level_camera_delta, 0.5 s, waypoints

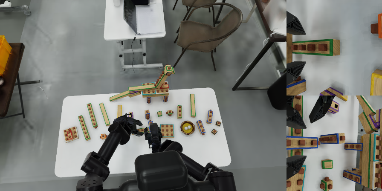R 39 1371 434, -9 71 70, 99 0 13, 58. L -31 1414 440, 50 86 7, -13 0 99, 58. Camera 1464, -1 89 45, 100 1 0

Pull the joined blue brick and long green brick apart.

R500500500500500500499 L518528502500501501499
